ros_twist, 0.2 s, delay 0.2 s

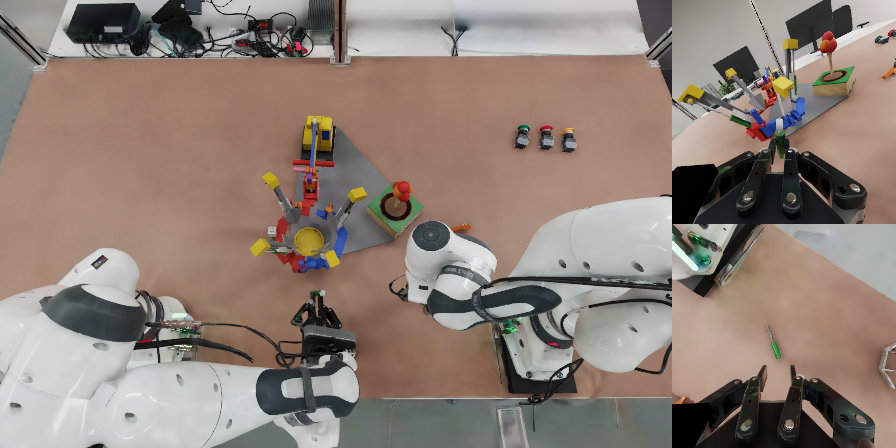R 76 -202 71, -15 -12 -98, -60 80 0, 37. L 51 75 117, 92 5 -40, -12 -91 -39, 14. Camera -83 20 1058, 34 0 -94, 0 -100 0

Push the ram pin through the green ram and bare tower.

right_twist: {linear: {x: 0.000, y: 0.000, z: 0.000}, angular: {x: 0.02, y: -0.01, z: 0.02}}
right_gripper: {position: 0.038}
left_twist: {linear: {x: 0.000, y: 0.000, z: 0.000}, angular: {x: 0.00, y: 0.00, z: 0.00}}
left_gripper: {position: 0.000}
